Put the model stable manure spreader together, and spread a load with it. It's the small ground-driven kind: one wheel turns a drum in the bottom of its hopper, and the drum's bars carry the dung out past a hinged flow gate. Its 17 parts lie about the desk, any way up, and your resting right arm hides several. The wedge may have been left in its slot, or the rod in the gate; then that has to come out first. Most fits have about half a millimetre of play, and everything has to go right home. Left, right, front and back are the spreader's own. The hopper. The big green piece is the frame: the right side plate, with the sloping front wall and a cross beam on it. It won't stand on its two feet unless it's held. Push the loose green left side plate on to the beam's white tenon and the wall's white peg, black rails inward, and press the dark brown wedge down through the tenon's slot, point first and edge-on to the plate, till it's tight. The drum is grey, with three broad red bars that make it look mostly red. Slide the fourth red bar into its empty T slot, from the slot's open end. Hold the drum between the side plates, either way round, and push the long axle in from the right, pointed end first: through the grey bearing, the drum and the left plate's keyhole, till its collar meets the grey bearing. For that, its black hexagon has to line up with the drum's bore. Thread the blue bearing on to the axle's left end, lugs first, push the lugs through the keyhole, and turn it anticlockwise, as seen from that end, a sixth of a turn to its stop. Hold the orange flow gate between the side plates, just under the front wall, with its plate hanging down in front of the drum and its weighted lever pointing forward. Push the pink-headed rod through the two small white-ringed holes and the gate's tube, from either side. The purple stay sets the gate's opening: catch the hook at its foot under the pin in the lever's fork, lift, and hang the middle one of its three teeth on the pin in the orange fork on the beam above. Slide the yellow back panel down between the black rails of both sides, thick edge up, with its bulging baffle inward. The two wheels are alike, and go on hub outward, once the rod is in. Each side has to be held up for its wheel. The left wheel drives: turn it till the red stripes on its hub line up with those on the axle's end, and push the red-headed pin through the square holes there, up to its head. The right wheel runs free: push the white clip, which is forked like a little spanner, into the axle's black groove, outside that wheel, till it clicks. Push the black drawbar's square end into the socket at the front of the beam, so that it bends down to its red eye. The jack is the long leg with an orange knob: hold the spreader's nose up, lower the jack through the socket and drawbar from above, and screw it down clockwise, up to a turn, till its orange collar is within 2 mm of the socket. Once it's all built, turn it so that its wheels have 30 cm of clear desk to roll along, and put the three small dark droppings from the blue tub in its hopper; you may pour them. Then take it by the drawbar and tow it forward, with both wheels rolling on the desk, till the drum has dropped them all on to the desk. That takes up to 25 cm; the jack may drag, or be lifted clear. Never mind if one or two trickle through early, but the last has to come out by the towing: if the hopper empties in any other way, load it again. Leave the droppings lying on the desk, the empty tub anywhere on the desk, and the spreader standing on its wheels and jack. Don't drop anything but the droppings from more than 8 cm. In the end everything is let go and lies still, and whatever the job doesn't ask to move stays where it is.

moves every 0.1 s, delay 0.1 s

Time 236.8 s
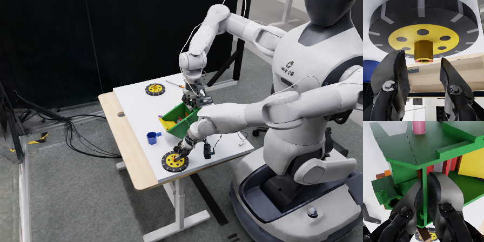C539 R515705520499600492409496460004e548623592 L498736473450586506489501401035e586640433

L497508501
L497508501
L497507501
L498506501e502511504
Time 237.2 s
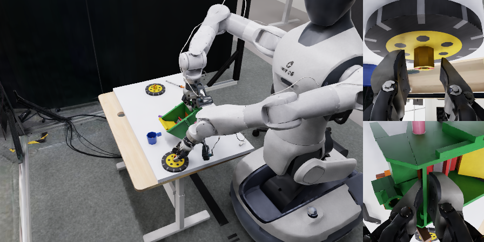C539 R515705520499600492409496460004e548623592 L496739473450586506489501401035e586643436

L500503501500500500466e502508501
L501502503501499499466
L500501501500499500478
L500501501500500500478
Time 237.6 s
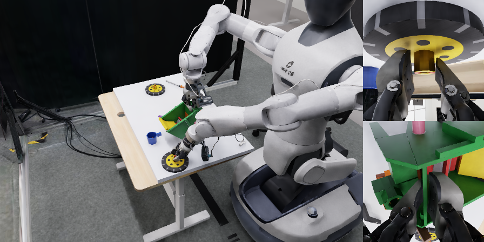C539 R515705520499600492409496460004e548623592 L496739473450586505489500401024e587645437

L501501501500500500478
hold
hold
hold
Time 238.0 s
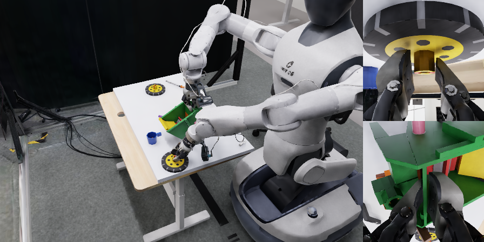C539 R515705520499600492409496460004e548623592 L496739473450586505490500401024e587645436

hold
L502484500503500499490
L504468500504499498490
L506467499510497498490
L511477501517496497490
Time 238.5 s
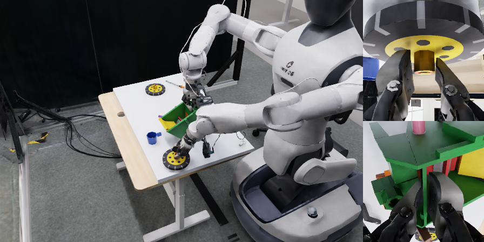C539 R515705520499600492409496460004e548623592 L498733473452587509491505401024e587641430

L513486499519495496490
L512489500518494496490
L512492502518493495490
L512493503518493495490
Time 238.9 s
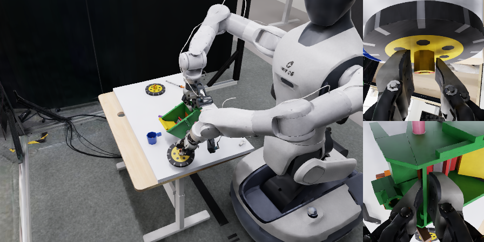C539 R515705520499600492409496460004e548623592 L503727472456586527501530405024e590639417

L510494502518492496490
L509495502518491495490
L509495503517491495490
L508495504517491496490
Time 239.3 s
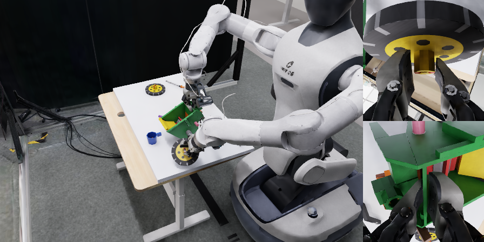C539 R515705520499600492409496460004e548623592 L508725473458579544517554418024e595644408

L507496505517490495490
L506497504516490495490
L505497504516489495490
L504497504516489495490
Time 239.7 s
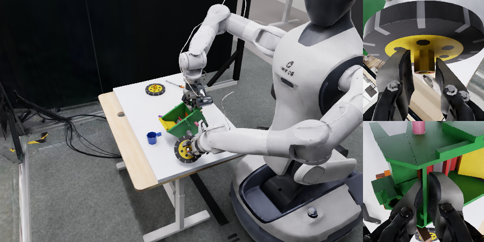C539 R515705520499600492409496460004e548623592 L510724475457572554531568433024e600649403

L503497505515488495490
L502498506515487495490
L502499507515488495490
L502499506515488495490
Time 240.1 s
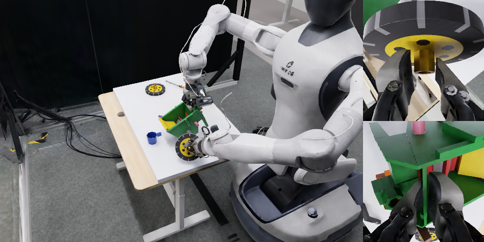C539 R515705520499600492409496460004e548623592 L512724477452563561546577456024e605656401

L502499505515487496490
L504500505514487497490
L508500505515487497490
L510500506516487497490
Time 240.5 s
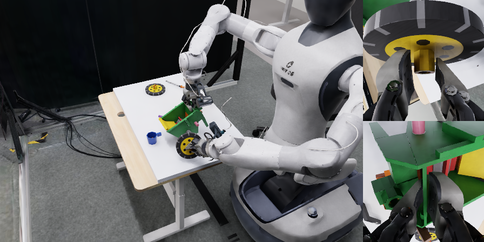C539 R515705520499600492409496460004e548623592 L513724478444554563557580482024e611663400

L512501504515489497490
L512501504512492498490
L509501502510493499490
L505499502506496499490e512511502
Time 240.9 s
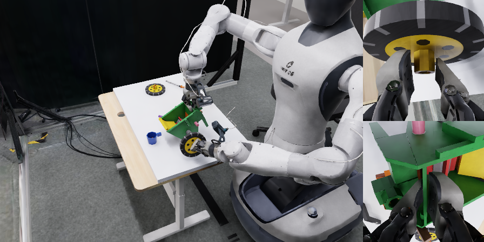C539 R515705520499600492409496460004e548623592 L518724480437544564561579506024e619670399

L503499503504497499490
L502498504506496500490
L504499507507496500490
L504500506506496499490
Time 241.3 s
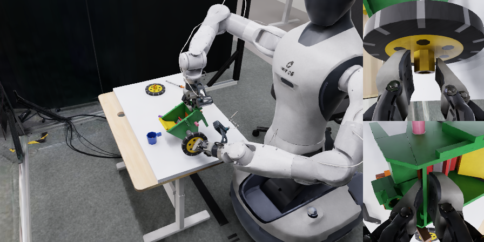C539 R515705520499600492409496460004e548623592 L519725481434540563562577515024e623674400

L503499506505496499490
L501498504503498500490
L500498503
L498497501
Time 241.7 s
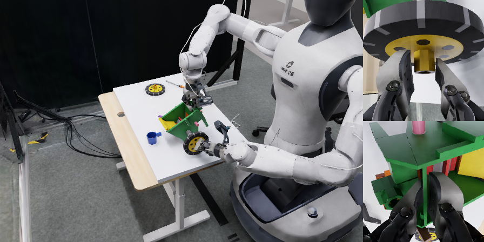C539 R515705520499600492409496460004e548623592 L521725482432538563562576521024e625676400

L498497501
L498497501
L499498500
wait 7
L498500503
L498500506
L498501505
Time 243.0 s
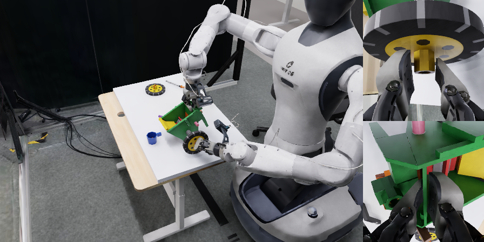C539 R515705520499600492409496460004e548623592 L520725483432537563562576521024e625676401

L498502503
L498502503
L499501504
L499502504
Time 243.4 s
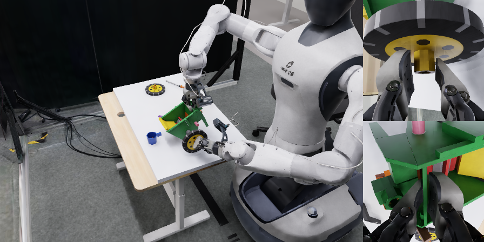C539 R515705520499600492409496460004e548623592 L520725485432537563562576522024e624676402

L498501505
L498501505
L499500503
hold
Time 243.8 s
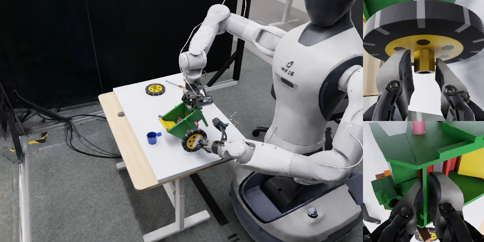C539 R515705520499600492409496460004e548623592 L519725487432537563562576522024e623677403

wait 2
L497501505
L495501511
L494501513
L495501512
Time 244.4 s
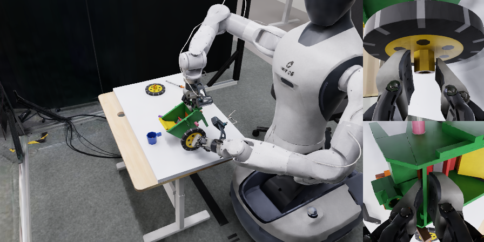C539 R515705520499600492409496460004e548623592 L518725489432538563562576521024e622677405

L497501507
L497501506
L496501506
L497501507
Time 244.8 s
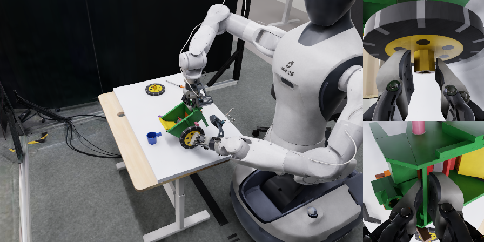C539 R515705520499600492409496460004e548623592 L517725493432538563562576522024e620678408

L497501505
L497501506
L497501506
L498501505
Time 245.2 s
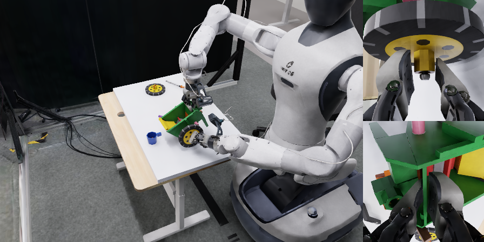C539 R515705520499600492409496460004e548623592 L515725495432537563562576522024e618678410

L499501502
hold
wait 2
L500500501501500500514
L500500500501500500510
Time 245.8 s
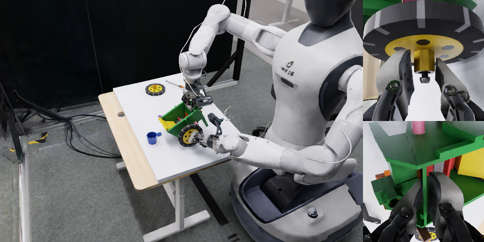C539 R514705520499600492409496460004e548623592 L515726496432537563562576522024e618678411

L500500500500500500507
hold
hold
hold
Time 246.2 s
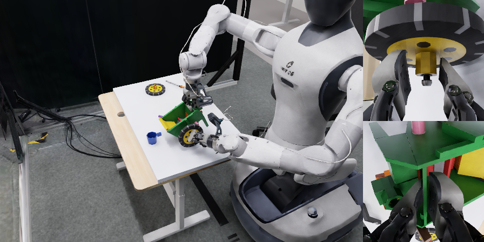C539 R515705520499600492409496460004e548623592 L515725496432537563561576522032e618678410

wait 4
L512496491
L523491483499500499500
L520493485
L521499498496504494500
L528507507492508489500
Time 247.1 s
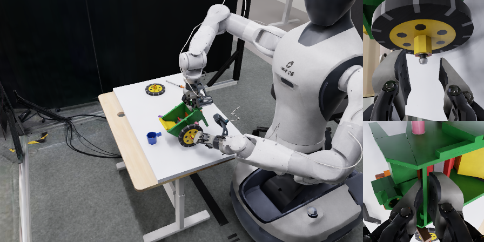C539 R515705520499600492409496460004e548623592 L522724491434541563564575519032e623677404

L532506507493511489500
L534507505495513488500
L535508501496513489500
L535506500498513491500
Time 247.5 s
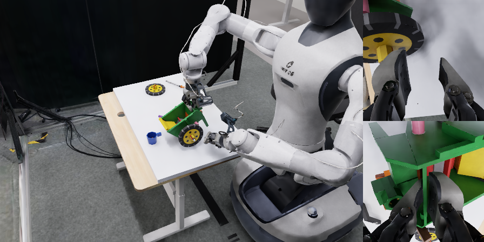C539 R515705520499600492409496460004e548623592 L536727494453557568577563501032e622673400

L525505499499509493500
L524505498497508494500
L532506500495510492500
L526505500496508494500
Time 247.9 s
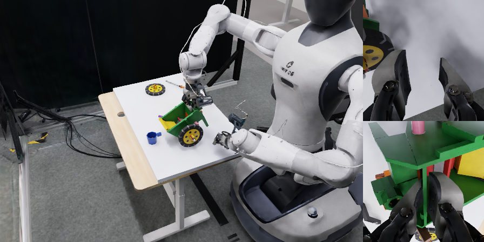C539 R515705520499600492409496460004e548623592 L548729493470564571583554486032e622670396

L523504501493508494494
L527506502490509492494
L517502504494506495500
L514502505493506494500
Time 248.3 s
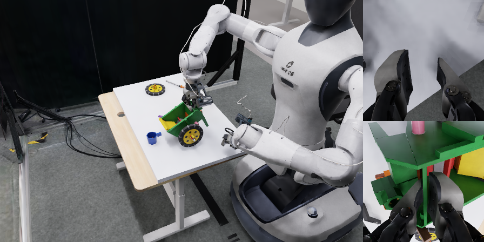C539 R515705520499600492409496460004e548623592 L558732493485573566585543471027e620667396

L517504503490507491500e475482506
L511501505494505494500e476479503
L508503500492506494500
L511504501491507490500
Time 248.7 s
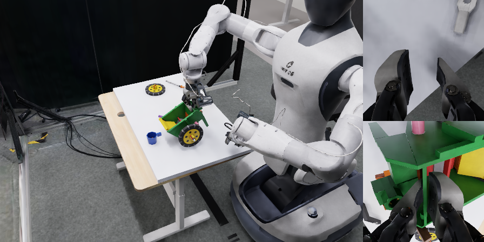C539 R515705520499600492409496460004e548623592 L564733495498581559587531460027e612662398

L506501503495505493500e477482510
L504502501497504493500e477478509
L506504497495506492500
L506503500496506492500
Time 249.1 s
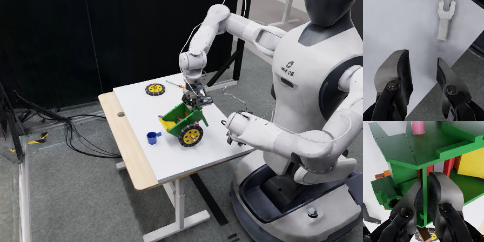C539 R515705520499600492409496460004e548623592 L568733496513584552586517451027e604656402

L503502501498504495500
L503502500499504494500e481478513
L506502499499506490500e474468520
L503504496497507491500
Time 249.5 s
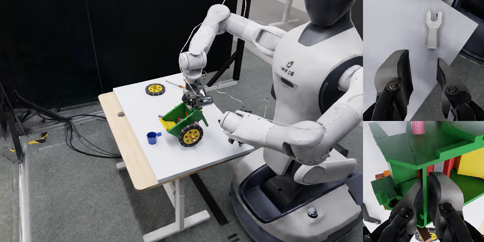C539 R515705520499600492409496460004e548623592 L572733498527583550583507444027e598651408

L499504495497504496500
L498503496e495492505
L499501498
hold
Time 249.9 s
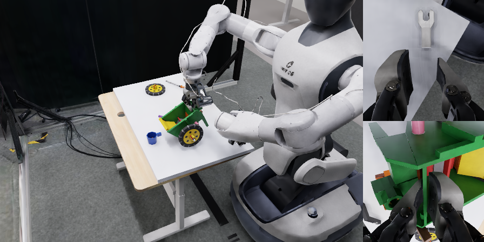C539 R515705520499600492409496460004e548623592 L572734496534582546580501440027e593645413

hold
hold
L503505504
L506510507500499500500
L509511508
